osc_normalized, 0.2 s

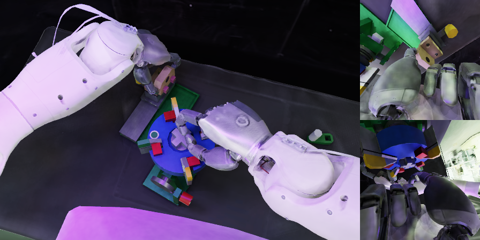R 383 46 251, -1 67 -74, -88 -35 -31, 0, tips -35 -93 188, -35 -95 192, -21 -75 99, -2 -79 92, 15 -87 82. L 574 151 119, -2 0 -100, 96 -28 -2, 70, tips -57 59 200, -57 143 201, -20 75 102, 0 77 96, 19 83 84. Camera 187 3 796, 38 9 -92, 24 -97 0

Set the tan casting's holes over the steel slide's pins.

[0.000, 0.000, 0.000, 0.000, 0.000, 0.000, 1.00, 0.000, 0.000, 0.000, 0.000, 0.000, 0.000, 0.000, 0.000, 0.000, 0.000, 0.000, 0.000, 0.000, 0.000, 0.000, -0.002, -0.002, -0.021, 0.000, 0.000, 0.000, -0.44, 0.000, 0.000, 0.000, 0.000, 0.000, 0.000, 0.000, 0.000, 0.000, 0.000, 0.000, 0.000, 0.000, 0.000, 0.000]
